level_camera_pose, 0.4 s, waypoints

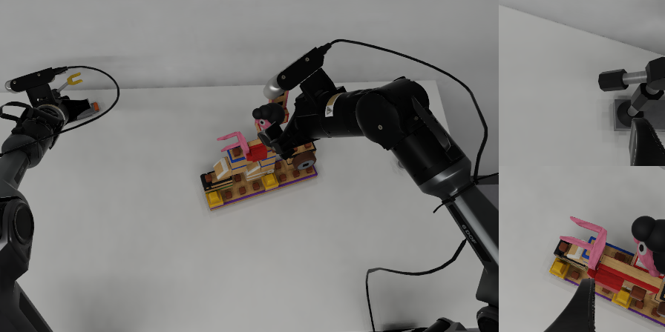R 57 551 339, -48 78 40, 71 7 70, 79. L -418 761 504, -27 71 65, 93 1 37, 20. Camera 853, 0 90 43, 100 -1 0
R514638335452578540571507570079 L395690376473571565593501537020

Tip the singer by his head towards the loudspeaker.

R513636337471578555590503543080 L395690376473571565593500537020
